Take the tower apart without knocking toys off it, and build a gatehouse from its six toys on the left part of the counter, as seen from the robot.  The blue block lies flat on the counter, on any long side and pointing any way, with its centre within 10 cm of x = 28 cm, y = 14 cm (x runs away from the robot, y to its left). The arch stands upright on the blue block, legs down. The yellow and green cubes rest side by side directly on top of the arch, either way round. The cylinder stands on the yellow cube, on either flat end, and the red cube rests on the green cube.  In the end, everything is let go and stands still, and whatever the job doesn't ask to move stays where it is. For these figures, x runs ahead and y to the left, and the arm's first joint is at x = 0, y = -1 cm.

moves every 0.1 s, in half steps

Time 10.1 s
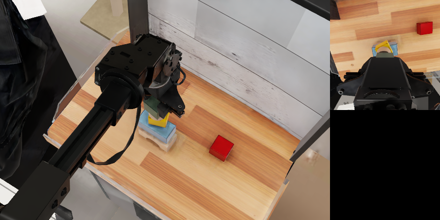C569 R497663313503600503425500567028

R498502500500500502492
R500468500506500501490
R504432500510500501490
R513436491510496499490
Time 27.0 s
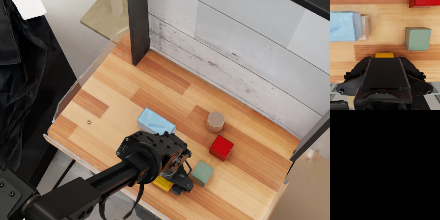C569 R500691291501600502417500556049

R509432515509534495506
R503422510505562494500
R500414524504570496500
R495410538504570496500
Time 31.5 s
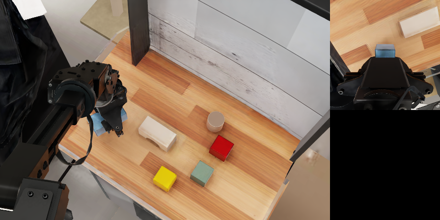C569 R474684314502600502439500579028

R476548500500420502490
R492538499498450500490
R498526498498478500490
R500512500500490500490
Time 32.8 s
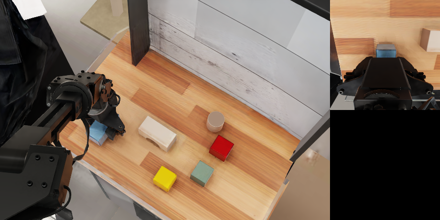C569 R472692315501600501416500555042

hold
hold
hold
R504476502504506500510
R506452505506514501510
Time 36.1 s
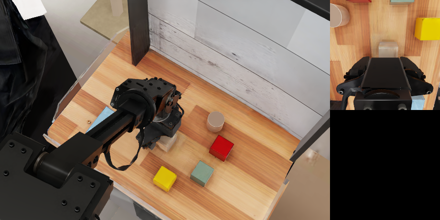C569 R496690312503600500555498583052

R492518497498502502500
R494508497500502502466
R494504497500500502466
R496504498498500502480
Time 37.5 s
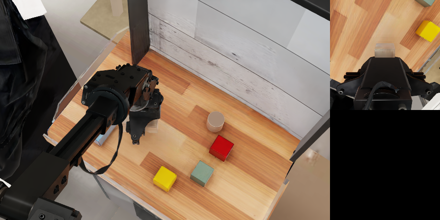C569 R487678312503600503496497600029

R416466515502414498490
R429498510498414500490
R441526507492416501490
R460538502494420501490
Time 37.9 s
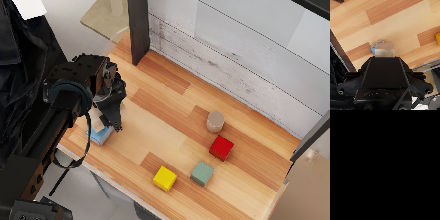C569 R475678314502600503439499580029

R474542500496420504490
R486532499498448502490
R494522499500476500490
R496510500500488500490
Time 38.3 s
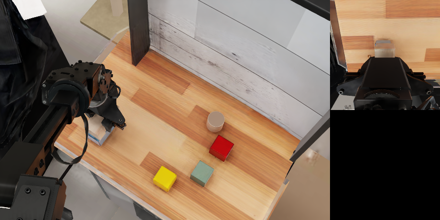C569 R473684314502600501417500556029

R496502500
R496500500
R496500502
R496500502
R496500500
R496500500
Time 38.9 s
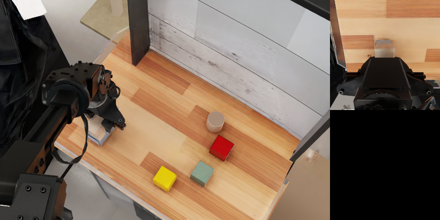C569 R473684314501600501417501555029

hold
hold
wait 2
R500502502
R500506502500500496490
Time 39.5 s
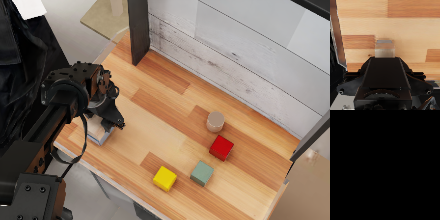C569 R473684315502600502416500555029

R502506500500500496515
R498504500498498500515
R500502500498500500509
hold
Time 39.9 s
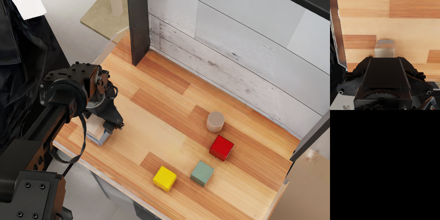C569 R472685315502600502416501554042

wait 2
R504464504506502503510
R505428509512504503510
R523416494508504501506
R538412481506500497500
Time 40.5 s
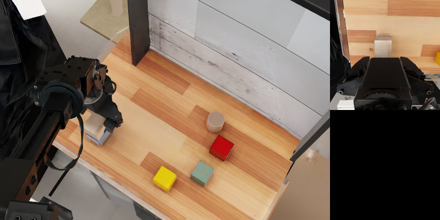C569 R473675313501600502415500553052

R569444448
R593470422
R604514411498508502500
R602548411492510503500
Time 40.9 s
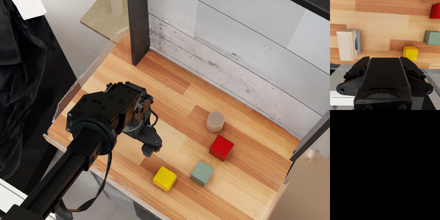C569 R490672300501600503413500550052

R577564429494510503500
R555566449498510502500
R525554470498508504500
R507542487498508504500
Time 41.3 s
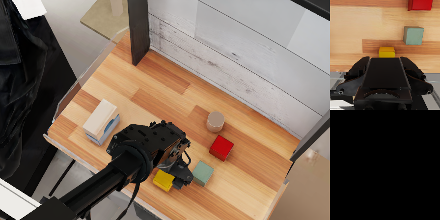C569 R499683292501600502415500553052

R500522496
R501510494
R502502496
R502502496
R502502496
R502502496
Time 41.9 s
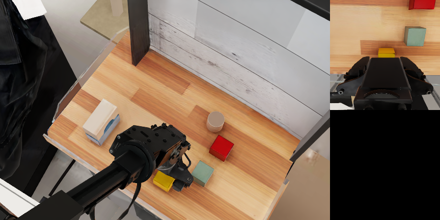C569 R499685291501600501415500553052

hold
hold
hold
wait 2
R498510500
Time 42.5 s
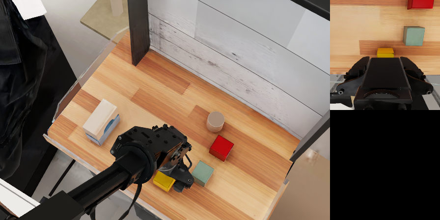C569 R499685291501600502416500554052

R498524500
R498532498
R498532498
R498524496
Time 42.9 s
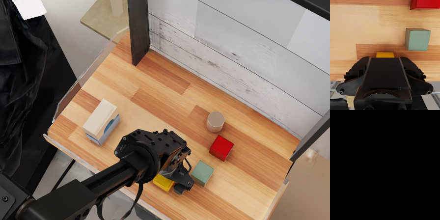C569 R500691291502600502415501553052

R501514494496500500500
R502506496498502498466
R500502498500502498466
R500500500500500500480
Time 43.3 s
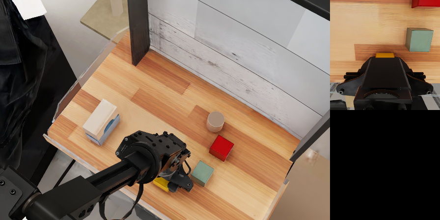C569 R500692291501600501415501553029

R500500500500500500490
R500500500500502500490
R498500500498502500490
R503472506504500498490
R507442513510498497490
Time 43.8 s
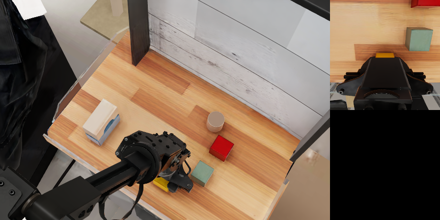C569 R499691291501600501416501554029

R490424527508498497490
R473414538504498496490
R452420562504498496490
R435430580506494497490
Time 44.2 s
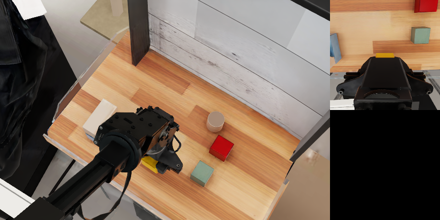C569 R494677298502600503418500557029

R422458583500490500490
R418480581492490501490
R423488573496492502490
R428498564498494504490
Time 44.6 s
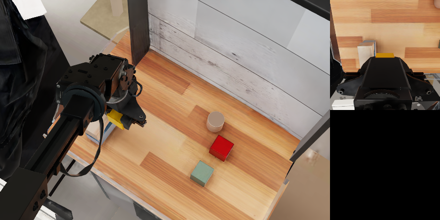C569 R481672313502600503417500556029

R448508546
R465520531
R481526512
R490528503
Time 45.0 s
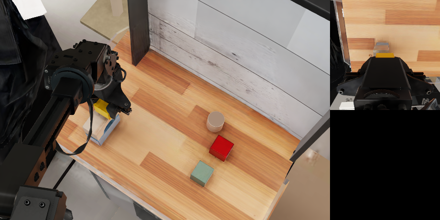C569 R476675318501600501416500554029

R494514501
R492504501
R492500501
R494500501
R494500503
R492500501
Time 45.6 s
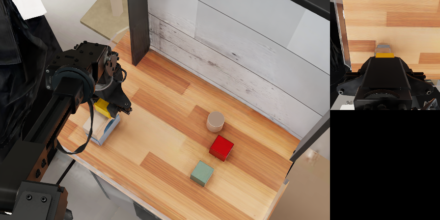C569 R476677318501600501416500554029

R494498501
R496500502
hold
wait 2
R498506500
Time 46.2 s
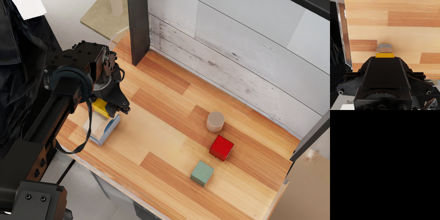C569 R475677318501600502416500554029

R498512500
R498508500498498500514
R500504500498498500514
R500502498498500500510
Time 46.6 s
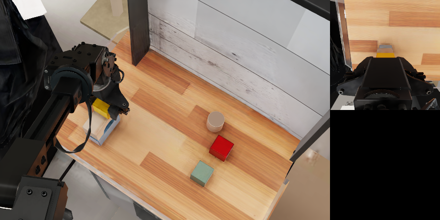C569 R475678318501600502415500553041

hold
hold
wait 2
R504464502504502498510
R507428507510502499510
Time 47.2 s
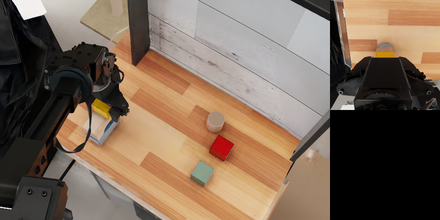C569 R475676318500600500416500554049

R523418494508498499505
R537410487509496495500
R570448462505500494500
R599482445506502497500
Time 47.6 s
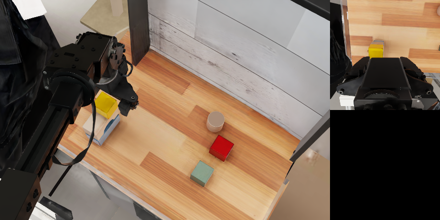C569 R482664314501600505414499551052

R617524432498506500500
R617556422492510503500
R611566426494510501500
R605566427496510502500
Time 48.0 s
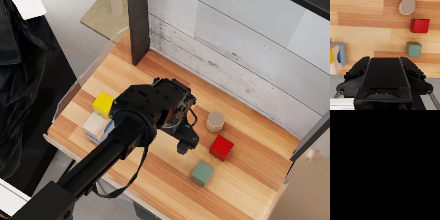C569 R503673301501600503414499551052

R586560437498508502500
R569558448498508500500
R539548467
R516540479
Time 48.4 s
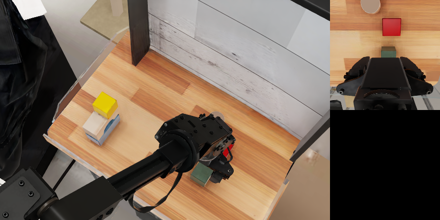C569 R514683294501600502416500555052

R507520489
R505508490
R507502495
R507500495
R507500495
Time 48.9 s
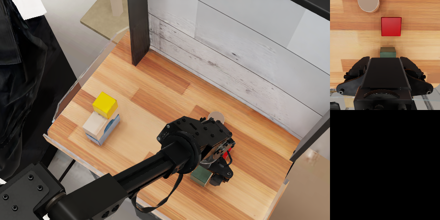C569 R514685294501600502416500555052

R505502494
R504500496
R502500496
hold
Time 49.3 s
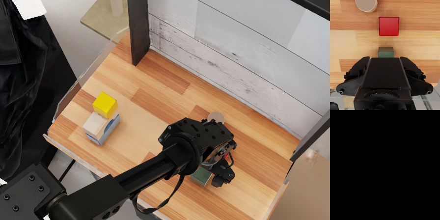C569 R515685293501600502416500555052

hold
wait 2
R502512502
R502524502
R500532500
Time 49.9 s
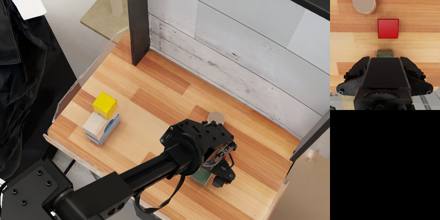C569 R515688294502600502416500554052

R498532498
R498524498
R496516498
R498508500498500502467
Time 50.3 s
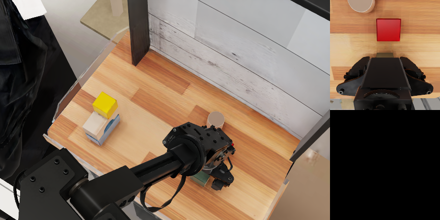C569 R515692293502600501416500554045

R498502500498498502467
R498500500500500500481
R500500500500500500491
R500500500500500500491
R500500502500500500491
R501472506504502498490
